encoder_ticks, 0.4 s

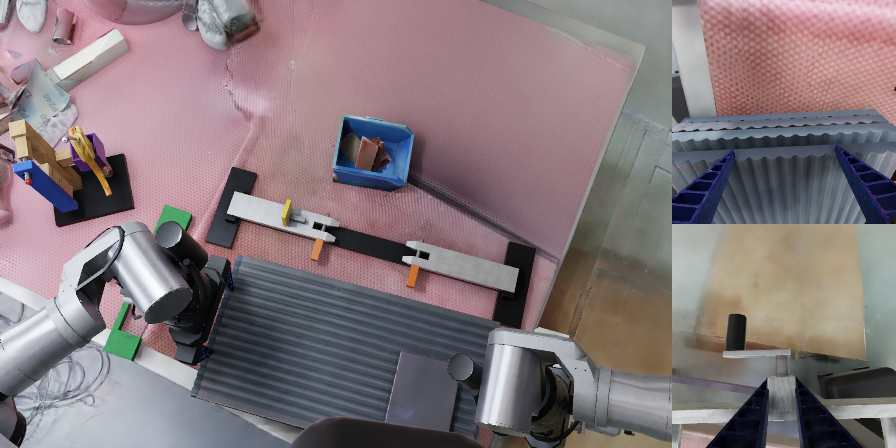R joints -62 -62 87 -124 -57 100 92, 206 -332 58, -9 -58 -81, -99 14 1, 25. L joints -27 61 -30 -114 67 85 -37, 294 231 63, -2 -12 -99, 99 -13 0, 102. Camera 137 17 1105, 31 4 -95, 13 -99 0
1342,1345,3036,642,1397,3181,3100,25,1746,2737,1704,753,2813,3019,1631,102

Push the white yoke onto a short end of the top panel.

1311,1343,3068,642,1386,3164,3110,0,1723,2697,1679,730,2791,3035,1585,103
